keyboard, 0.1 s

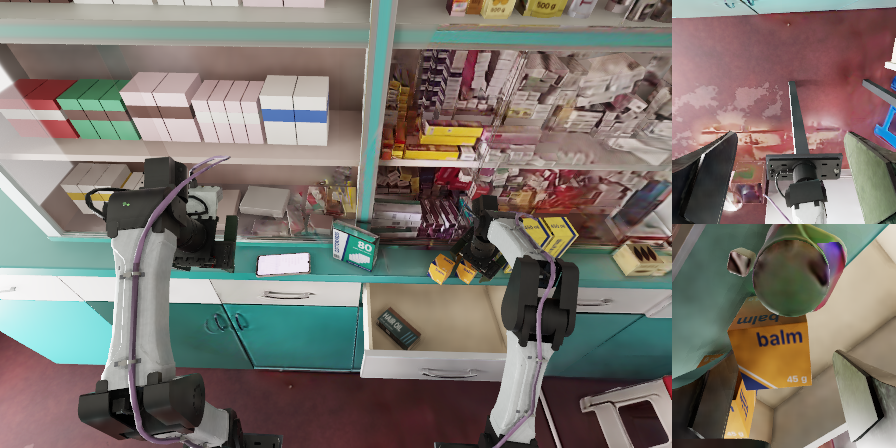R 392 812 551, 25 94 24, 65 2 -76, 78. L -253 557 387, 4 90 44, 100 -1 -6, 87. Camera 1067, 0 75 67, 100 0 0

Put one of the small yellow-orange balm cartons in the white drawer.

R> f4 w1 x2
